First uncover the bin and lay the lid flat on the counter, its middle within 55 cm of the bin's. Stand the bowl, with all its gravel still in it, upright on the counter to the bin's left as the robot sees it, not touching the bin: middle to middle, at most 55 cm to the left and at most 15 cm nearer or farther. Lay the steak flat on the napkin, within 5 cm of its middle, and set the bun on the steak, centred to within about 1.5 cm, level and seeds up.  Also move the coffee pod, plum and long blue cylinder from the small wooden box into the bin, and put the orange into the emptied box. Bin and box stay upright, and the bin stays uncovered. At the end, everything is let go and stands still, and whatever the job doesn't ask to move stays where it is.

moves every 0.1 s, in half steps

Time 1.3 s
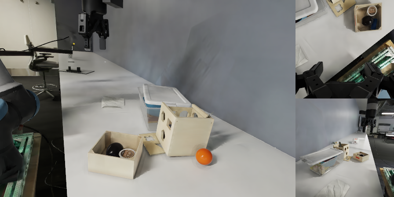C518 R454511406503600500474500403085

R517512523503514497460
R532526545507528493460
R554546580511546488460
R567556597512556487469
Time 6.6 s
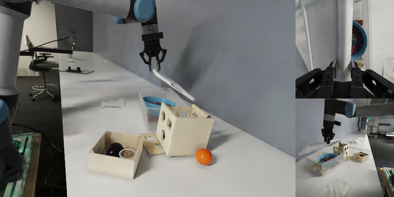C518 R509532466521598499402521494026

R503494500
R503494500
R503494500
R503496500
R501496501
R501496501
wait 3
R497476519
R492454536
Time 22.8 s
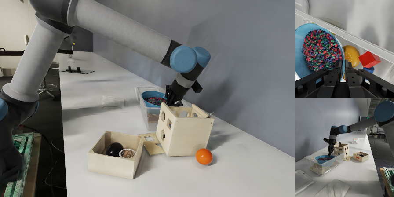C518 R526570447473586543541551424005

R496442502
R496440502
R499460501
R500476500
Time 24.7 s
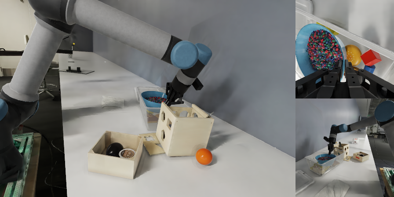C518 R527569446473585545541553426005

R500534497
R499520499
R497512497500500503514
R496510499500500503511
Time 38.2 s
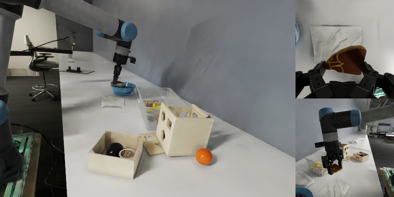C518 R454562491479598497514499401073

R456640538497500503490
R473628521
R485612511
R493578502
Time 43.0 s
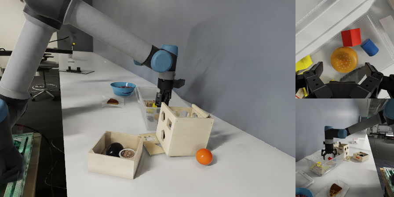C518 R522582451500600500454500411085

R497564503
R496548502
R496522502
R496512502
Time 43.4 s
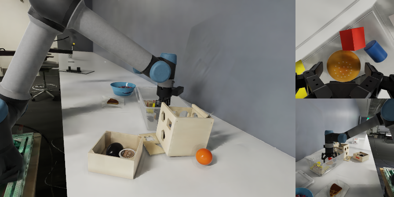C518 R522589451500600500454500411085

R497500503500500500460
R497496503500500500460
R499496501500500500460
R499498501500500500460
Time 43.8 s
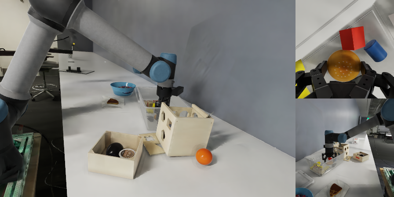C518 R522589451500600500454500411068

R499498501500500500460
R499498501500500500460
R499468501
R499438501
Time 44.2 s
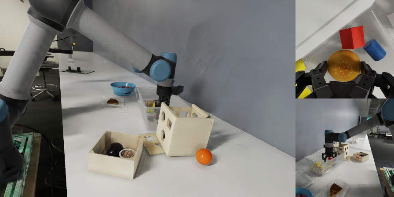C518 R522586451500600500454500411068

R491396508
R480374514
R454370531
R435380544
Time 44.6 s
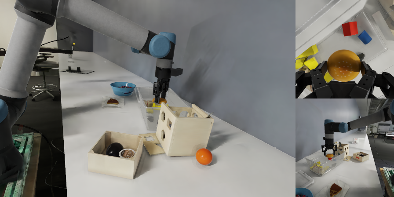C518 R516565454499600500454500411068

R410410559
R398430567
R384460574
R380474575
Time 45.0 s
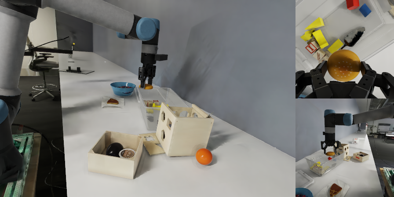C518 R497554467500600500454500411068

R377494575
R378502574
R378516574
R380522572
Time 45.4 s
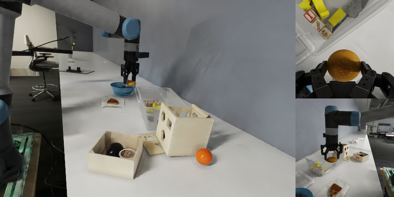C518 R475555480500600500454500411068

R384544571
R392558567
R411588555
R428608545
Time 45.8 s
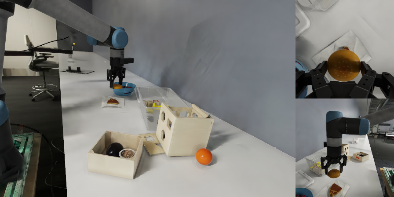C518 R457567492500600500454500411068

R458610524
R478598513
R493568502
R496548502
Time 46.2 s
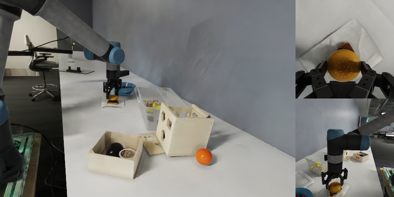C518 R453583494500600500454500411068

R497522500
R497512500
R499502499499500501518
R499500499499500501518
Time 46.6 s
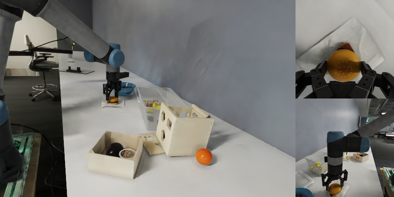C518 R453585494500600500454500411071

R500500500500500500518
R501498501500500500511
hold
hold
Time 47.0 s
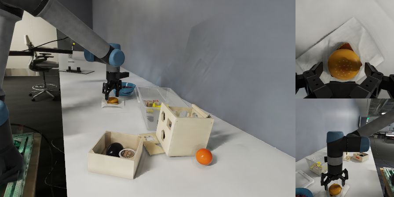C518 R453585494500600500454500411085

hold
hold
R501472493
R503444484
R516434437496508499483
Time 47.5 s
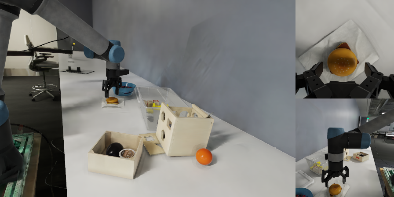C518 R453579492499600499453499412084

R528446396494516498483
R536464363493522499485
R535476360493522499500
R535482355492522501500
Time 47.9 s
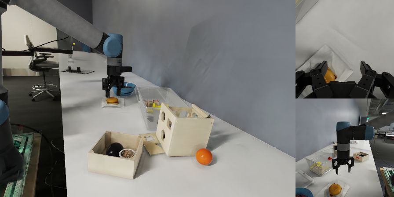C518 R459573469500600495443495418068

R535482355492520501500
R534482356492520501500
R534484356492520501500
R532484355492522501500
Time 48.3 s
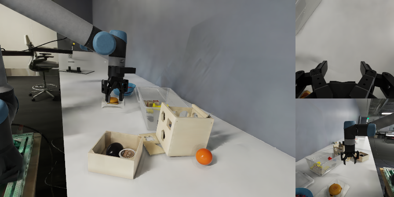C518 R465570443498599489432491427068

R532484355492522501500
R532484355493522499500
R532486355493520499500
R531486356492520501500
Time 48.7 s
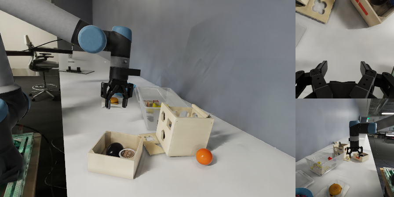C518 R471567416497599485423488437068

R531486356492522501500
R531484356492522501500
R531484356492522501500
R530490358492520501500
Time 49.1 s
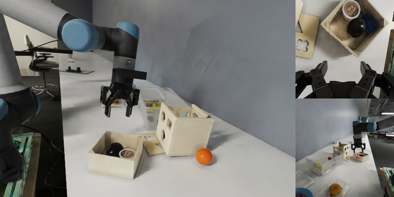C518 R477564390494598480415485449068

R530496358492520501500
R522516391494514500500
R511534424497510500500
R502530467
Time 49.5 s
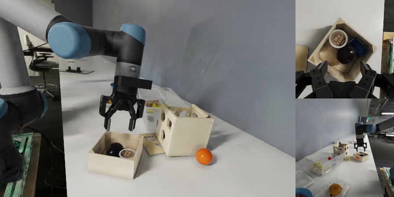C518 R481568372493597478411483457068

R500514484
hold
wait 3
R497522492514510502500
R493542483530520505500
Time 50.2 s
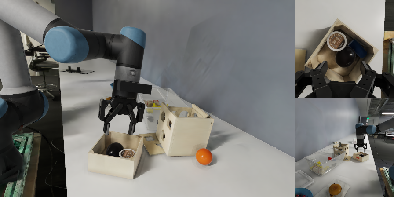C518 R481571370491598483410485459068

R492564482531520504500
R491570486521514503500
R491560495507506501500
R494544498
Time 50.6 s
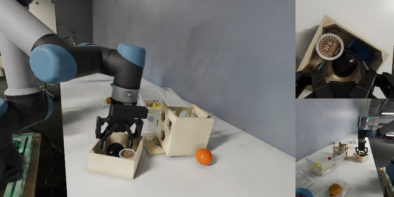C518 R479582368489599495407488465068

R497520500
R497510500
R499498501501500501460
R500494500501500501460
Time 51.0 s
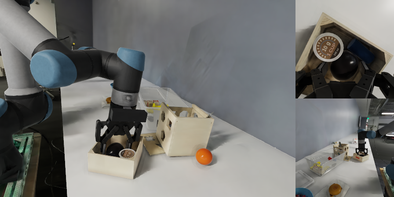C518 R479583368488599496407487465059

R500494500500500500460
R500496500500500500460
R500498500500500500460
R500496500500500500460
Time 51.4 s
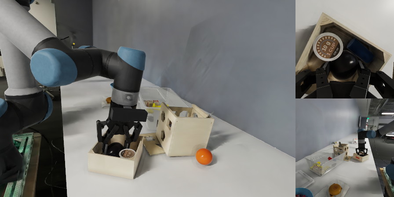C518 R479583368488599496407487465053

hold
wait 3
R491470508
R481442515
R480404541501498499490
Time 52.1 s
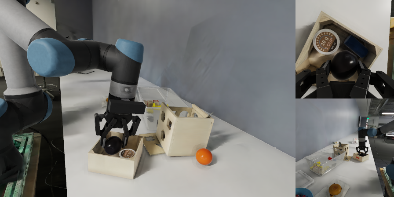C518 R477576370488599496407487465053

R488388562501496499490
R513392591500492497490
R533410607499490499490
R557434620500488500490
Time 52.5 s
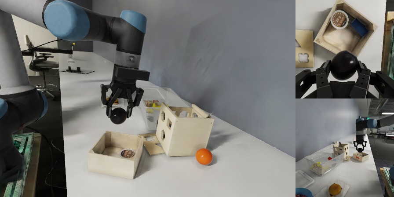C518 R480558386489599495409488461053

R567448621500488500490
R575464623500488500490
R578472623500488500490
R581480625501486501490
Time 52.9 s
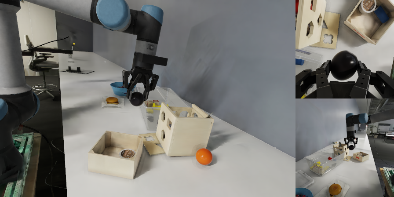C518 R494551408489599494412488454053

R581486625500486500490
R581500625500486500490
R580512624499488501490
R575542614500488503490
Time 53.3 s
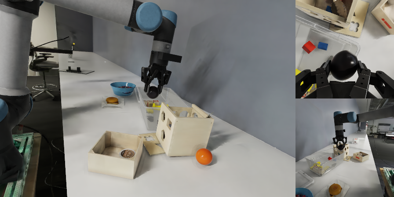C518 R509551431490599493416488447053

R569566609500490500490
R552602583500492500490
R539622564500494500490
R519624533
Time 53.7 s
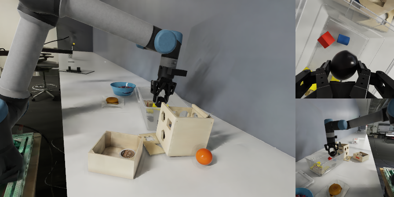C518 R518569445490599493419488443053

R507610517
R499578504
R497554503
R497526503
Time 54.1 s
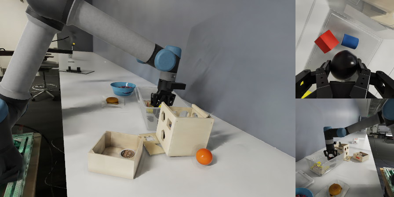C518 R519581446490599493419488443053

R496514502
R497504503499498501514
R497502503500498500513
R497502503500500500513
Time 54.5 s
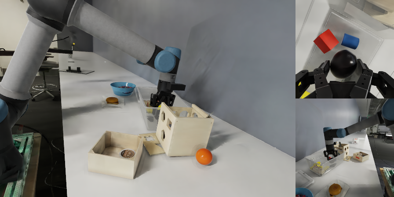C518 R519582446490599493419488442062

R499502501500500500508
hold
hold
hold
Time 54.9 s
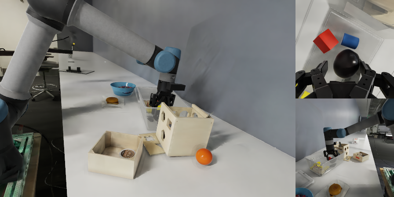C518 R519582446490599493419488442066

hold
hold
hold
R499468499
R498436496
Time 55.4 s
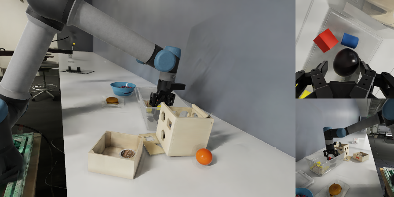C518 R518579446490599493419487442066

R488398471499494499500
R478382446494488498500
R460392409491480495491
R452414388490476494491
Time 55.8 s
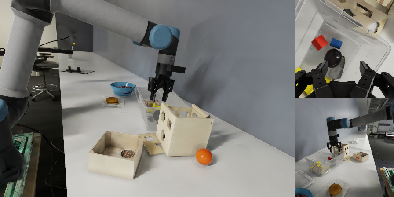C518 R513561435492599488425486436062

R444444370488472492492
R442458366487472494500
R441474362487470494500
R439478361487470494500
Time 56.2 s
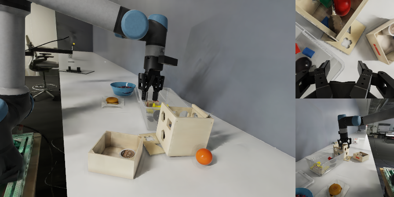C518 R503554411499598479438483424058

R440484359488470492500
R439486361487472494500
R443502359487472494500
R448514360487472494500
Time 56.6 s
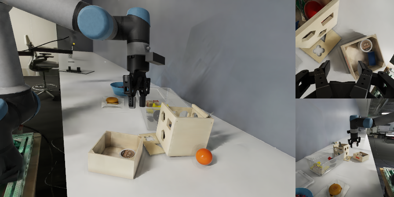C518 R492553386508596472452479415058

R461548369490476494500
R472572381491480495500
R488582417494490498500
R498572445
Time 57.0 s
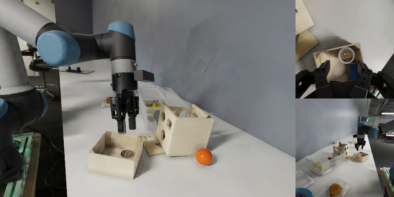C518 R488565367514594468462476411058

R501542477
R498520487
hold
hold
R502524491500510500500
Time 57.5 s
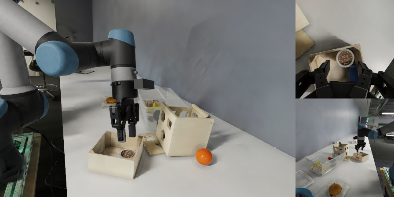C518 R488569365514594468461476411058

R506546484501522501500
R507558480501520501500
R504552480500510500500
R503540484
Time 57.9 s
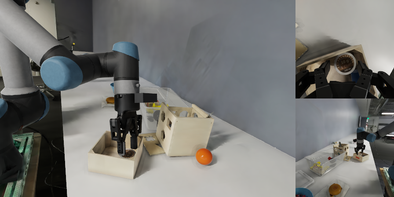C518 R490578362510594467453476415058

R502532489
R501516493
R498508496
R497498497500502500460
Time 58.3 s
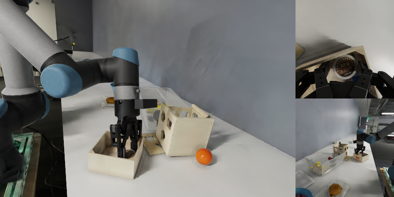C518 R490581361510594467453476415056

R499494499500502500460
R500494497500500500460
R500496497500500500460
R500498497500500500460
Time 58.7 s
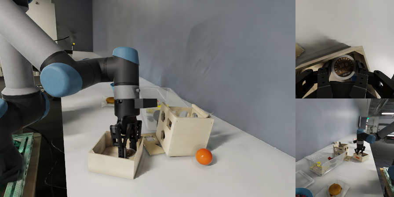C518 R490581361510594467453476415047

R499498499500502500460
hold
hold
hold
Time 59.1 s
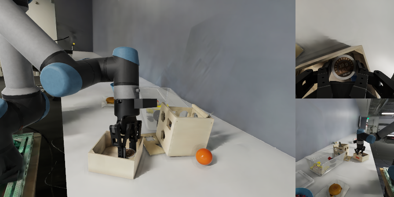C518 R490580361510594467453476415047

hold
R489468501
R475438502
R461394511500498500490
R457376521500496500490
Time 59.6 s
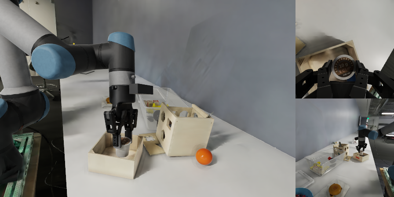C518 R485568362510594467453475415047

R481374558501490499490
R505388588501486499490
R537420618500482500490
R550442627500480500490
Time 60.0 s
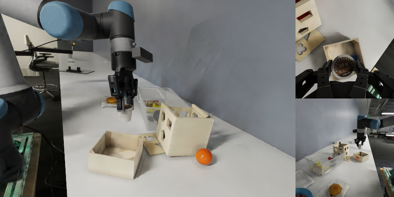C518 R487549378513594469461476411047

R568470635500478500490
R572478633500478500490
R576488634500478500490
R575490633500478500490
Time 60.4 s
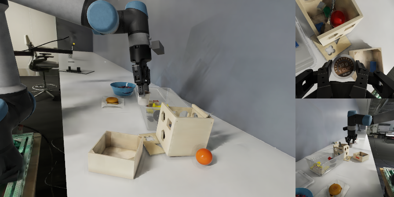C518 R500544402518594471473476407047

R576492634500478500490
R576492634499478501490
R576494634499478501490
R575494633500478500490
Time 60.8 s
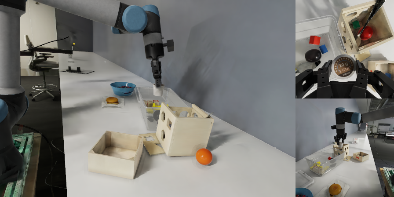C518 R514542426522594473486476404047

R575506633500480500490
R575516633500480500490
R565558616499482501490
R554590599499482501490
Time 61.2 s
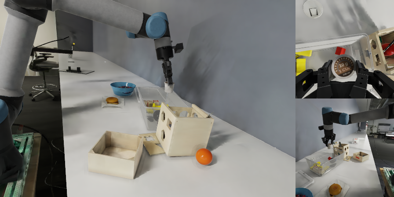C518 R528547448525594476498476403047

R529630558500490503490
R512644529
R499638507
R499620504
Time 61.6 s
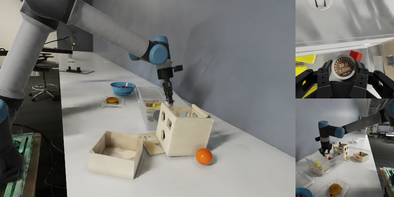C518 R531570453525594477501476403047

R497584503
R496560502
R496530502
R496518502
